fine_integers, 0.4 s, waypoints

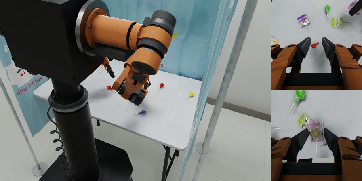R 396 -160 76, -7 -1 -100, -7 -100 1, 44. L 419 42 125, 25 -25 -93, -73 -68 -1, 33. Camera -544 -562 902, 71 33 -63, 43 -90 1
39573,-16030,7589,31291,-1163,-1072,4355,41892,4158,12481,27197,-11806,5054,3307

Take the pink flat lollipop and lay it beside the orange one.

43371,-7784,8780,30172,-9472,-1564,3234,40525,2623,12999,26733,-12451,5076,3412
